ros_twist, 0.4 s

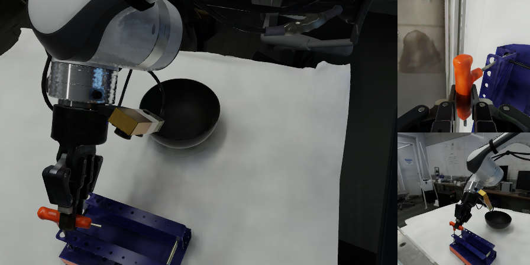R 630 305 142, -15 70 -70, 15 -69 -71, 19. Camera 372 440 622, 25 -57 -78, -92 -39 0

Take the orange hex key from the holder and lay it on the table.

twist: {linear: {x: -0.001, y: 0.001, z: 0.040}, angular: {x: 0.00, y: 0.00, z: 0.00}}
gripper: {position: 0.000}
